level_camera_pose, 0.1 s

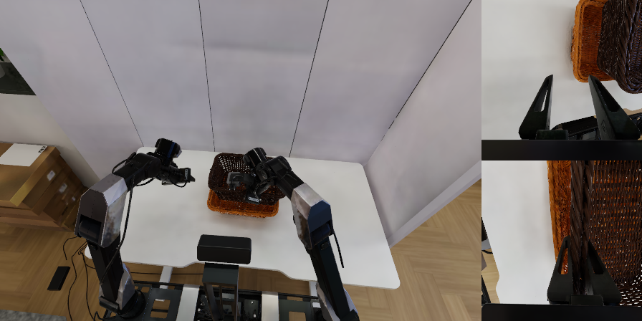R 26 747 482, -37 91 20, 14 -16 98, 15. L -195 719 526, 34 86 39, 94 -33 -10, 45. Camera 937, 1 75 66, 100 -1 0
R506687371463591520514484598015 L451680382534586539594467490045

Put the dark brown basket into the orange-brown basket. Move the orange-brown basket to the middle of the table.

R505688370463591519513485598000 L449679381532587538595469491046
